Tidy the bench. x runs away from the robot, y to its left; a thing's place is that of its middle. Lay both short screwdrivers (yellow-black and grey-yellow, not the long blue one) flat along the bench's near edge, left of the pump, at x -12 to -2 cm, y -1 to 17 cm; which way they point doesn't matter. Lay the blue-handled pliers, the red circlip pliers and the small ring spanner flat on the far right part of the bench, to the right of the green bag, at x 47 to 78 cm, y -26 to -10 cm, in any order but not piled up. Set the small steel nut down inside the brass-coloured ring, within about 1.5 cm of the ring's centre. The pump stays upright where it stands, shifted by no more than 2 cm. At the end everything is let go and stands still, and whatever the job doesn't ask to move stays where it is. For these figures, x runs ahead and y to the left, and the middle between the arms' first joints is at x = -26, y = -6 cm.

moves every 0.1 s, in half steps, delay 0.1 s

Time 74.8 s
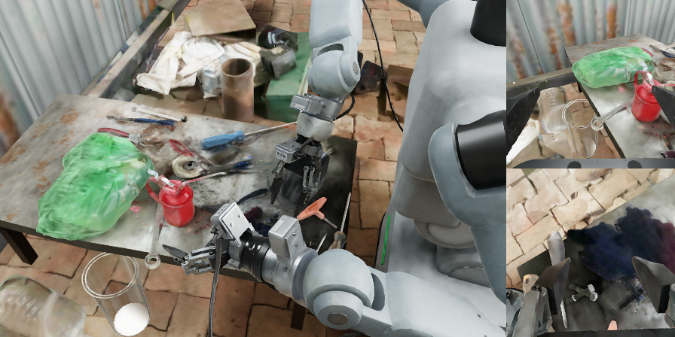C546 R516685394468579448426513566062e550592517 L467653361419526553556503583101e611666304

R467504535496512499500
R467504535496512499494
R460504546494516499494
R446506561494520499500
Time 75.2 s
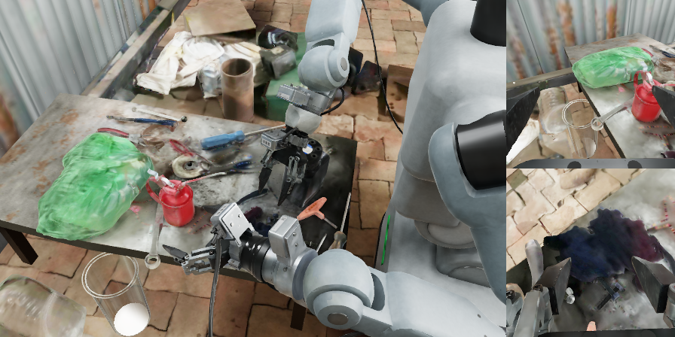C546 R507685404462577449434516574059e557593524 L467653361419526553556503583101e611666304

R467506535496512499500
R467504535496512499500
R460504546494516499500
R446506561494520499500
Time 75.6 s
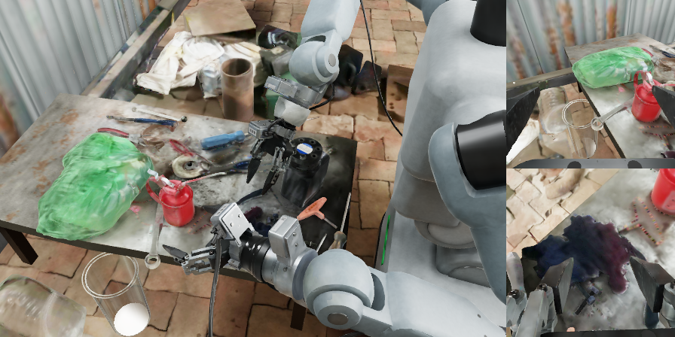C546 R499686412458576450442519579056e562595528 L467653361419526553556503583101e611666304

R468506537497512497500
R466506537496512499494
R460504546492516498494
R446506561492520498500
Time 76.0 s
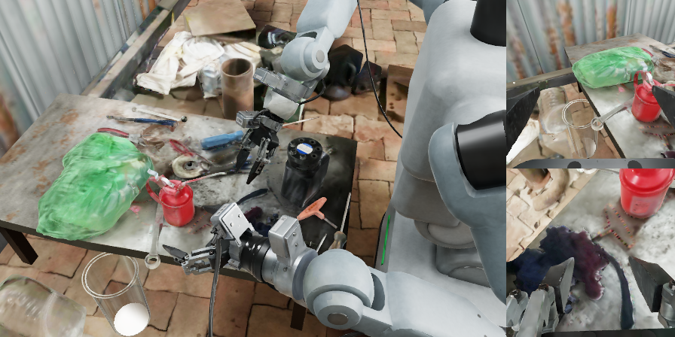C546 R491686421454575452450523584054e566596531 L467653361419526553556503583101e611666304

R466506537496512499500
R466504537496512499500
R460504546495516497500
R446504561494520499500
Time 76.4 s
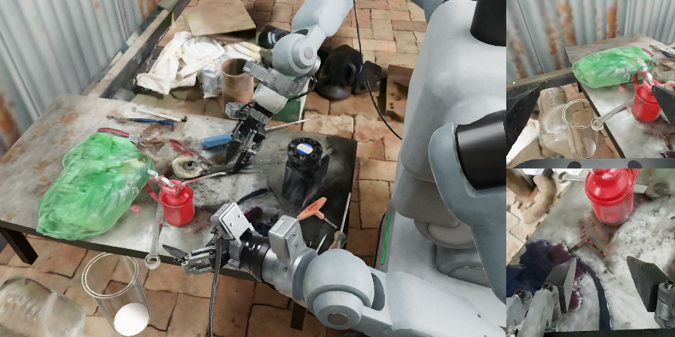C546 R484687429450574454459527587051e569597533 L467653361419526553556503583101e611666304

R464502536496512501500
R466502537496512499494
R458502545492516498494
R446502561492520498500
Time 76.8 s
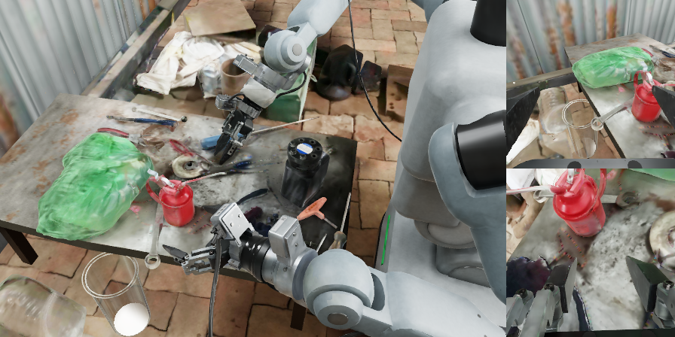C546 R476688438446572457468530590048e571598534 L467653361419526553556503583101e611666304

R466504539496512499500
R464502536496512499500
R458502545494516499500
R446502559494520500500
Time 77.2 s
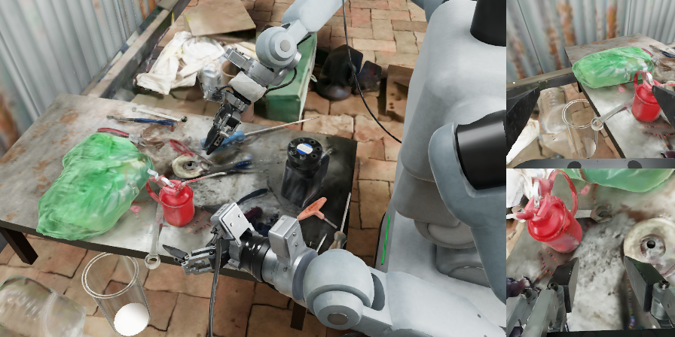C546 R470689445444572459476533591045e572599534 L467653361419526553556503583101e611666304

R466502537496512501500
R466502539496512499494
R457502547492516498494
R444502558492520498500
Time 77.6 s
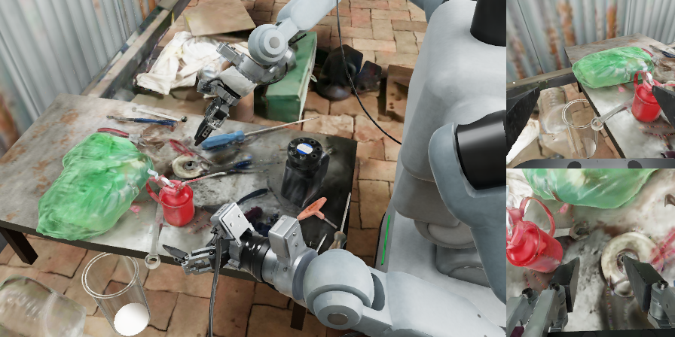C546 R461689455439570463487537592042e572601534 L467653361419526553556503583101e611666304

R466502537496512499500
R465500534496512499500
R458502545494516499500
R446504559494518500500
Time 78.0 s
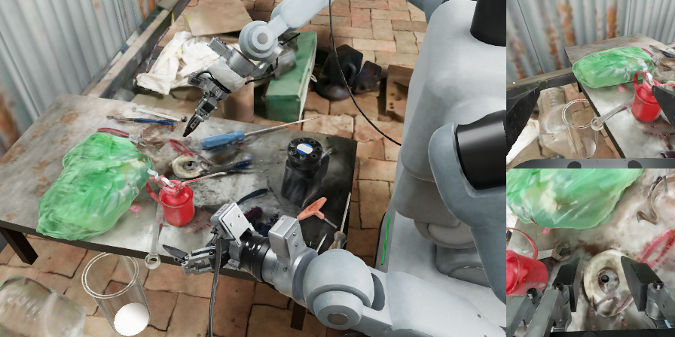C546 R453690463437570467497541591040e571602534 L467653361419526553556503583101e611666304

R466502537496512501500e487494493
R466502537496512499495e485492492
R458502545494514499495
R446502561494520499500
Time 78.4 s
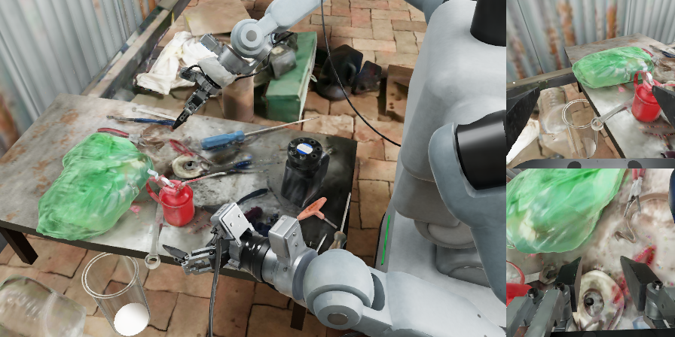C546 R446691472434569470506544590038e569602533 L467653361419526553556503583101e611666304

R466502539496512499500
R466502537496512499500
R457504547494516499500
R446504559494520499500
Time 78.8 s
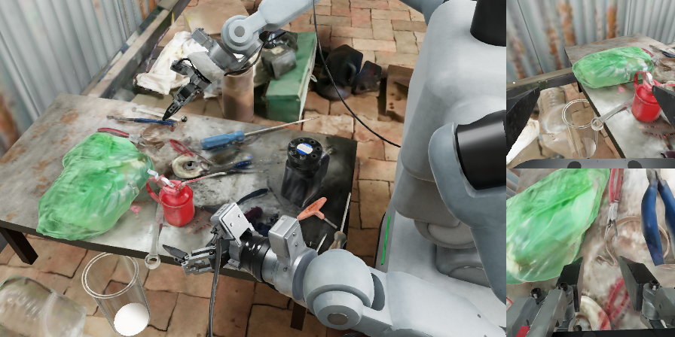C546 R438691480432569475515547587035e566603531 L467653361419526553556503583101e611666304

R466502539496512499500e481494487
R466502539496512499494e481492487
R462504546496514499494
R457502549496516499495
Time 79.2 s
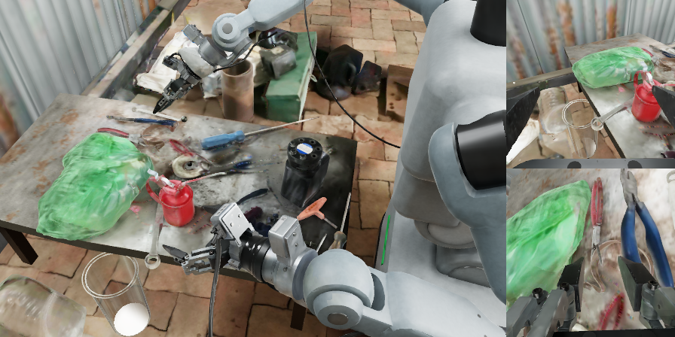C546 R430692489430569479524550583032e562604529 L467653361419526553556503583101e611666304

R468504539496512499500
R474510529498508500500
R480516522498508501500
R486518513498506500500
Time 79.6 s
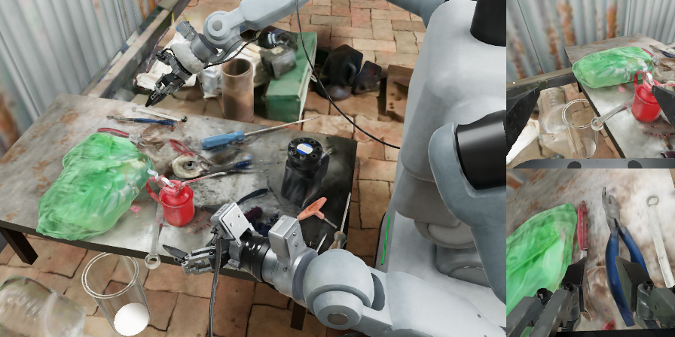C546 R424694496429569483531552580029e559605526 L467653361419526553556503583101e611666304

R489514510
R489508510498502500500
R489508510498504501500
R490510508
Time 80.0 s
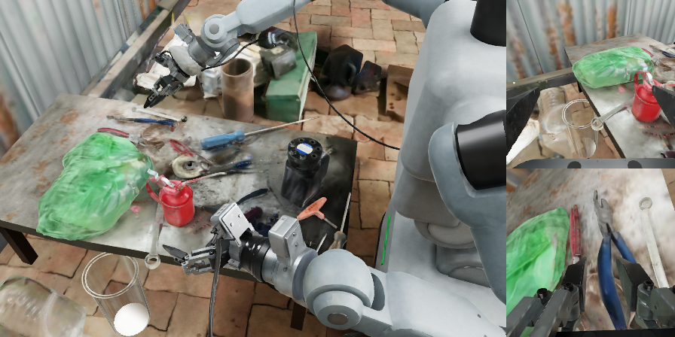C546 R423696498429569484533552579029e558607525 L467653361419526553556503583101e611666304

R490510506498504500500e488500491
R492508506e490496491
R495502505
R497496503
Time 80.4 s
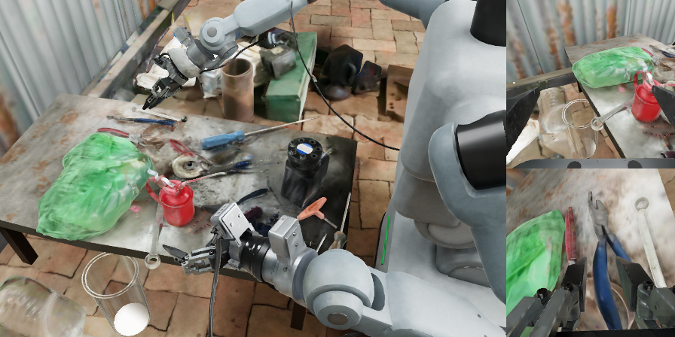C546 R421699499429569485535553578029e556608524 L467653361419526553556503583101e611666304

R498496501
R498496500
hold
hold
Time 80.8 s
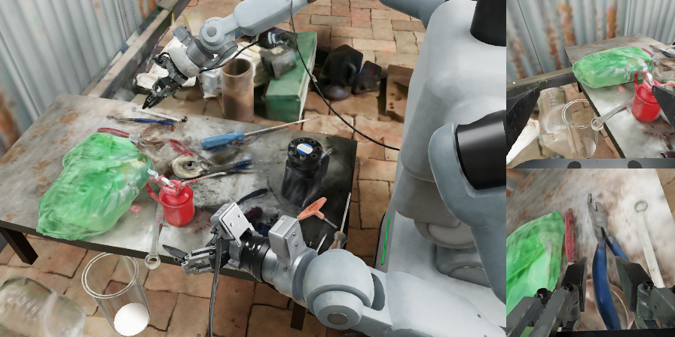C546 R421698500429569485535553577029e556608524 L467653361419526553556503583101e611666304

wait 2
R497518487
R496538474500498502500
R499544473
R501538486
R498522493
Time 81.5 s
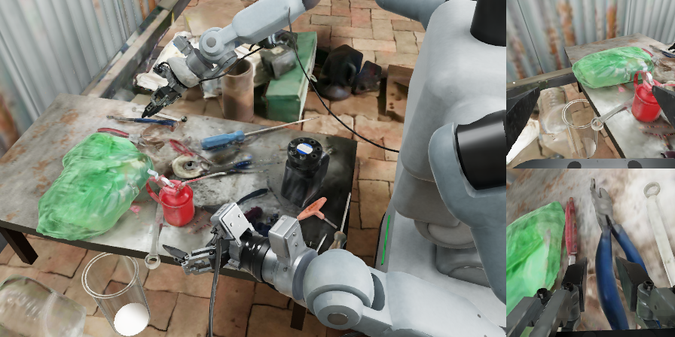C546 R420703495428568484534554577029e554611522 L467653361419526553556503583101e611666304

R499522489
R501516494500500498471
R503510497500498498471
R500504498500500500481
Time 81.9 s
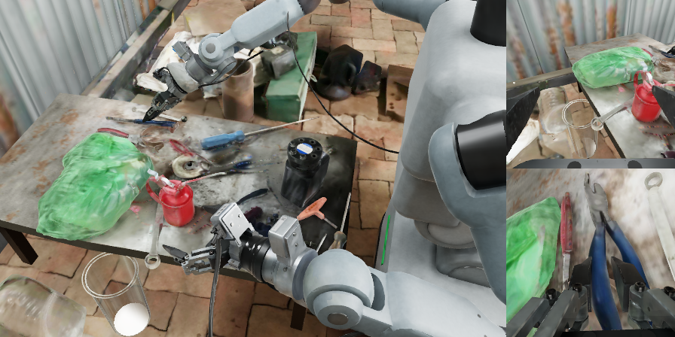C546 R420706494428568484534553578011e553612521 L467653361419526553556503583101e611666304

hold
R500504498
R503504497
R502502499
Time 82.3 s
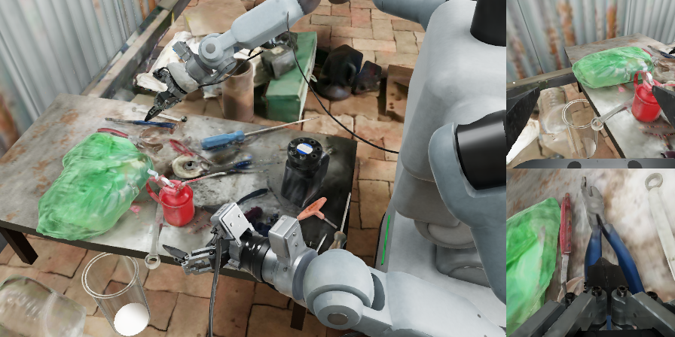C546 R420706494428568485534553577000e553612521 L467653361419526553556503583101e611666304

R502494499
R502486499
R496476501511498499500
R486466507521500497500
R478466505528500497500e471460476
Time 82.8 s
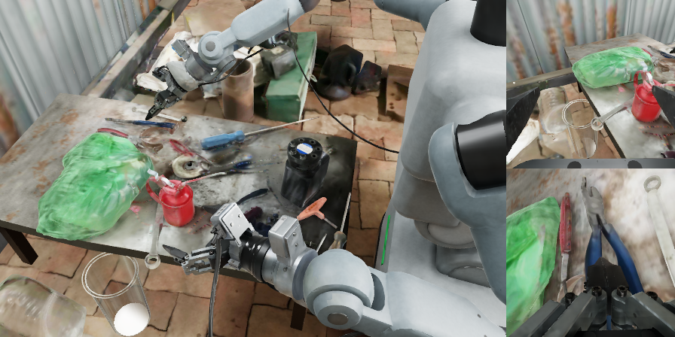C546 R420705495430570488535549580000e552610520 L467653361419526553556503583101e611666304

R474472504528498497500
R480482507521498497500
R482486514516502500500
R486490515513502499500
